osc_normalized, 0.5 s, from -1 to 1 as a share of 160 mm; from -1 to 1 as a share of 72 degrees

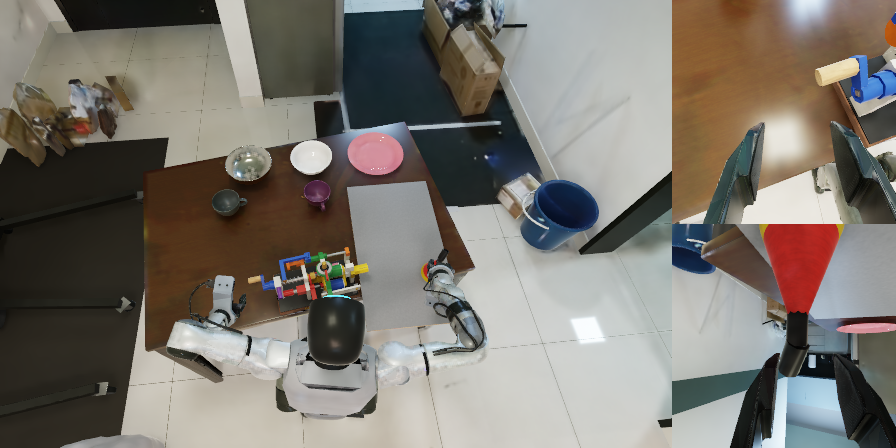R 350 -303 142, 74 -16 -66, 21 98 0, 41. L 204 298 149, 78 -5 -62, -6 -100 0, 49. Camera -181 -16 1235, 51 3 -86, 7 -100 0

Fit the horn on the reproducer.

[-0.005, -0.003, -0.002, -0.003, 0.001, 0.001, -0.02, 0.000, 0.000, 0.000, 0.000, 0.000, 0.000, -0.24]
